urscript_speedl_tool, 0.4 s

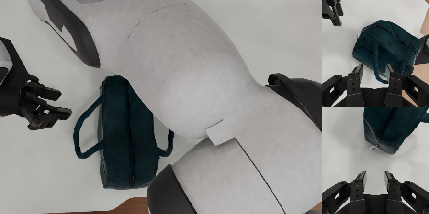R -107 860 346, 1 96 -29, -84 -15 -53, 34. L -195 790 186, 58 81 5, 51 -32 -80, 42. Camera 1010, 0 97 22, 100 0 0

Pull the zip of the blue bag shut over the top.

speedl(in_tool([0.002, 0.001, 0.001, 0.00, 0.00, 0.00]), a=5) # right
rq_move(152) # right
speedl(in_tool([-0.001, -0.001, 0.001, 0.00, 0.00, -0.01]), a=5) # left
rq_move(128) # left
